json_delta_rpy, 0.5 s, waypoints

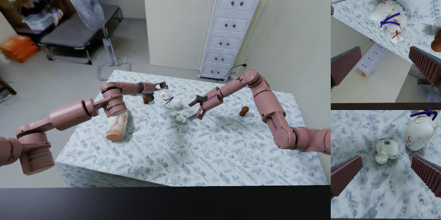R 558 -129 69, 8 61 -79, 99 -12 1, 81. L 639 21 155, 61 -49 -62, 12 83 -54, 80. Base. Head 0 52. Camera 60 0 722, 62 0 -78, -1 -100 0

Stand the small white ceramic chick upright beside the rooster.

{"right": {"position": {"x": 10.4, "y": 29.0, "z": -39.4}, "rotation": {"roll": 0.9, "pitch": 0.3, "yaw": -1.1}, "grip": 1.00}, "left": {"position": {"x": 0.3, "y": 0.0, "z": -0.2}, "grip": 1.00}}
